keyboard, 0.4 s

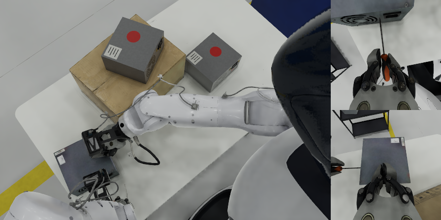R -219 974 226, -75 56 -35, -43 0 91, 0. L -159 1014 82, -16 94 30, 92 3 40, 17. Camera 1082, 0 93 36, 100 0 0

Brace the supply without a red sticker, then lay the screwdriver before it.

R> a1 r12 L> d3 f26 s8 k1 l1 x17
